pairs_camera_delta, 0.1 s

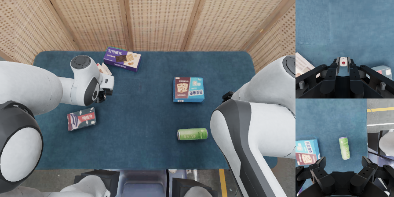R 266 77 564, 2 39 92, -9 92 -38, 85. L -241 -12 864, -2 36 93, -4 93 -36, 16. Camera 866, 0 -36 -93

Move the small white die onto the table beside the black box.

L: position x=-9 y=+3 z=+18 rotation rx=+0.1 ry=+0.5 rz=-1.7 grip=-16
